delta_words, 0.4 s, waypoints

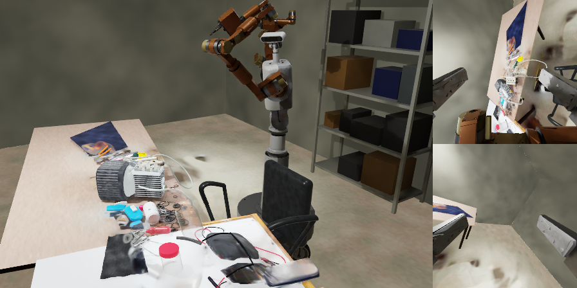R 269 109 2909, -100 -3 4, 5 -46 89, 84. L 5 162 1958, -79 61 7, 57 70 42, 84. Base. Head 56 32. Camera 798, 0 34 94, 100 0 0

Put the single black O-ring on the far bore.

R right 0 tipaway 0 L left 83 down 73 near 4 tipnear 14 cw 16 tipright 17 close 1 B500500500
